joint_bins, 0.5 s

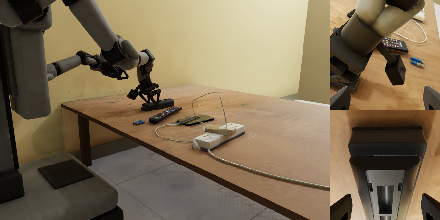R joints -31 -2 -35 -67 -103 -49 -59, 549 52 36, 36 2 -93, -3 100 1, 61. L joints 7 24 17 -115 9 35 -93, 452 165 166, 16 -96 -24, -91 -24 33, 63. Camera -258 -1025 341, 62 75 -25, 77 -64 0

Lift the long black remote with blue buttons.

133 180 128 54 183 106 96 176 128 128 128 128 128 128 128 182
